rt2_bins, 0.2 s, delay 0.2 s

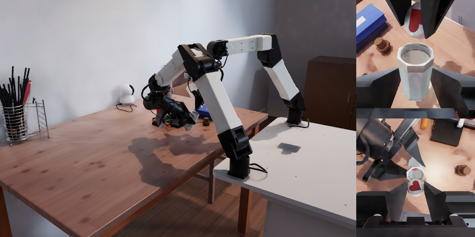R 288 82 138, 29 5 -96, 15 -99 -1, 29. L 317 85 73, -36 -73 -58, -74 60 -29, 37. Camera -343 1109 502, 55 -77 -33, -81 -58 1

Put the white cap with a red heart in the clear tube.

0 128 128 128 128 128 128 255 128 128 128 128 128 128 255
